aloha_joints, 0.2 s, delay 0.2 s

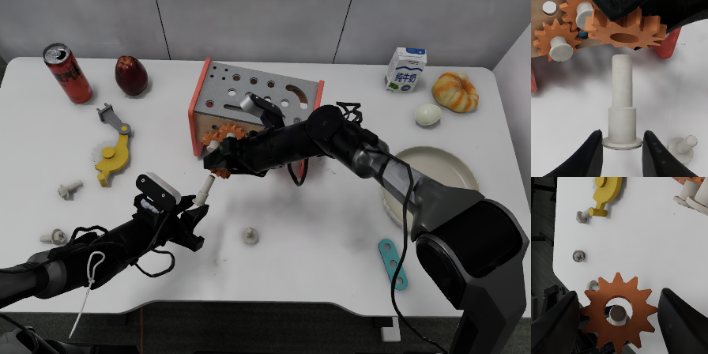R joints 34 116 -81 62 47 -19, 331 64 165, 2 79 -61, 20 -60 -77, 51. L joints -32 83 -20 16 -26 -18, 268 108 120, 62 -54 -57, -58 -80 14, 24. Camera -2 -5 851, 41 -1 -91, 3 -100 3
[-0.564, 1.452, -0.343, 0.271, -0.459, -0.305, 0.24, 0.588, 2.018, -1.421, 1.087, 0.827, -0.325, 0.51]

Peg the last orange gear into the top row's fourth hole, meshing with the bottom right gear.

[-0.566, 1.452, -0.343, 0.271, -0.460, -0.305, 0.00, 0.603, 2.028, -1.415, 1.101, 0.815, -0.338, 0.09]
